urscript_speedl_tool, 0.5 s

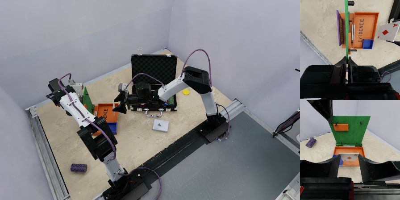R -190 827 616, -99 13 -3, -3 -4 100, 62. L -352 785 526, -4 88 47, 100 2 5, 5. Camera 980, 1 78 62, 100 -1 0

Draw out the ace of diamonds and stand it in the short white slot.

speedl(in_tool([0.000, 0.000, 0.000, 0.00, 0.00, 0.00]), a=5) # right
rq_move(122) # right
speedl(in_tool([-0.001, 0.000, 0.001, 0.00, 0.00, 0.00]), a=5) # left
rq_move(255) # left
